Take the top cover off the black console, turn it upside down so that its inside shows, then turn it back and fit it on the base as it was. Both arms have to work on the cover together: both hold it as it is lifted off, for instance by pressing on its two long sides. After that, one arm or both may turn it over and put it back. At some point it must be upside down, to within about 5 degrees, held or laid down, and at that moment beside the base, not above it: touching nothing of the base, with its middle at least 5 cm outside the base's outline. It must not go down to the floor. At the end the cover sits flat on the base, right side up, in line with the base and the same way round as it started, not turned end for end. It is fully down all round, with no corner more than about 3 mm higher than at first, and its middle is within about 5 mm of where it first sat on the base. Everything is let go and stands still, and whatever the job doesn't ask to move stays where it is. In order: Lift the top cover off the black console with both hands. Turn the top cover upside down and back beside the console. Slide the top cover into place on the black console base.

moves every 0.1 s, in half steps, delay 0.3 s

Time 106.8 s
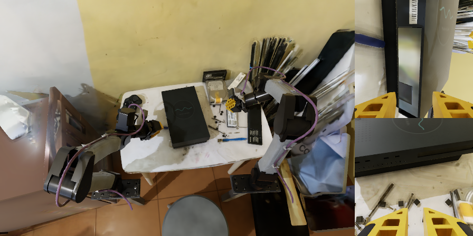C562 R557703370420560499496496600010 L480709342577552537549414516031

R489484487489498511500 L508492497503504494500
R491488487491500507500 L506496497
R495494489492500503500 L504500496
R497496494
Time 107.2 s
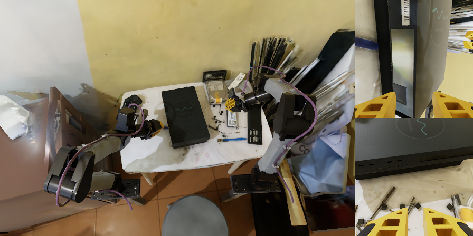C562 R556701369417556497494497600010 L481707342579549537547413514031

hold
hold
hold
hold
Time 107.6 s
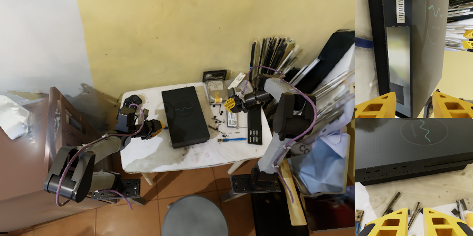C562 R555700367416554495494500600010 L482707342580548537546412513031

R476518497500492500500 L493508505500500498500
R450532494500484500500 L489516511500500496500
R438542495502480500500 L484518514503498494500
R441554491506486499500 L501514524505498491500
R453560491508496499500 L518506534509500489500
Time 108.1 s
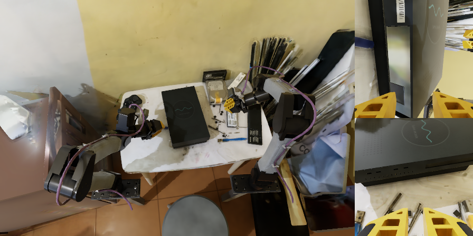C562 R552702366417554490490502599010 L482709341581548535546412514031

R469554490506502501500 L522500535509500491500
R469546492506504501500 L528490535511498491500
R468534500510506501500 L532478536513498491500
R466532496510504501500 L532480538513498493500
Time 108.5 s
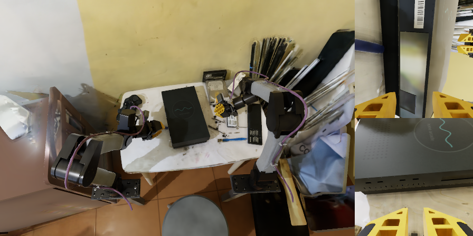C562 R543710362418555482482505598010 L482714344582546535543411517031

R476518499510504501500 L520478539511496495500
R479506508512506501500 L513476542513494495500
R481500508512506503500 L511474542513492495500
R479498504512504503500 L512480538510492497500
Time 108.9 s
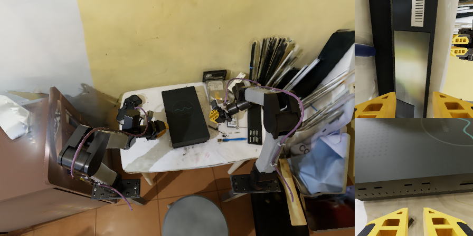C562 R538716359418555482482506598010 L487715344584543533540410515031

R479492504512502503500 L510480535510492497500
R481488506514504504500 L510480537510492499500
R483484504514504504500 L512480538510492499500
R484484502512504503500 L512480538510492501500
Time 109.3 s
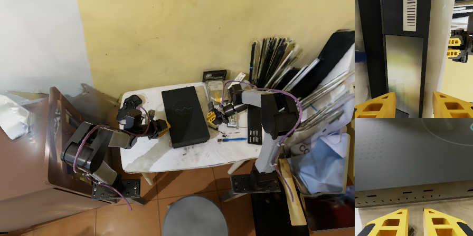C562 R535718358418555482483506598010 L489714346585541534538409514031

R485484506512502503500 L510482537510492501500
R489486507512502503500 L508482535510494501500
R489486507514502504500 L508482535510494501500
R489486507514502504500 L508480533510494501500
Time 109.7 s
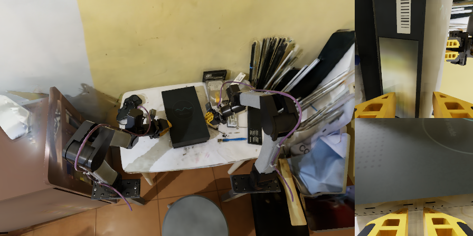C562 R533718358418555483484507598010 L490714346585540534537408514031

R489486507516500504500 L508478533510494501500
R489486507516500504500 L508478533512494501500
R489486507516498504500 L508478533512496501500
R489486507514498504500 L508478533512496501500
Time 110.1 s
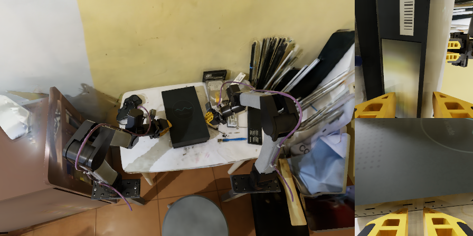C562 R533718358418555483485508599010 L490715347585541534538409515031

R489488507509498505500 L509478531512496501500
R491488505507498507500 L509478531512496499500
R489488505507498507500 L509476529512496499500
R489488505507498507500 L509476529512496499500
